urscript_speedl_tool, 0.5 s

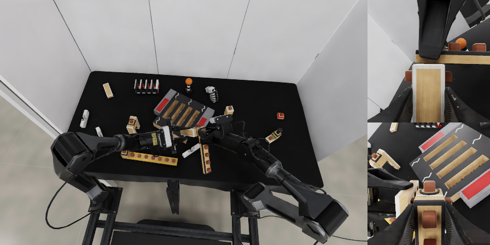R 92 722 373, -58 58 57, 81 36 45, 31. L 30 746 381, 96 10 26, 15 61 -78, 31. Camera 922, 2 87 50, 100 -2 0

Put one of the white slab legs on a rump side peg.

speedl(in_tool([0.009, -0.019, -0.005, 0.07, 0.01, 0.00]), a=5) # right
rq_move(255) # right
speedl(in_tool([-0.014, 0.003, 0.013, -0.01, -0.02, -0.01]), a=5) # left
rq_move(255) # left
